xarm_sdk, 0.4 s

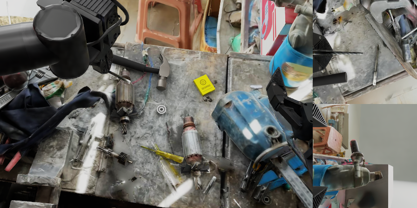R 482 -232 233, 96 13 -25, 13 -99 -1, 103. L 485 216 83, 2 8 -100, 94 -33 0, 7. Camera 155 12 725, 36 7 -93, 18 -98 0
right.set_servo_cartesian([481.9, -232.1, 233.3, -178.3, -75.5, 5.9])
right.set_gripper_position(850)
left.set_servo_cartesian([484.8, 216.2, 83.0, -179.8, -4.8, 70.6])
left.set_gripper_position(54)

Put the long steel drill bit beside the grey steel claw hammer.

left.set_servo_cartesian([523.2, 261.3, 67.0, -180.0, -5.1, 76.1])
left.set_gripper_position(0)
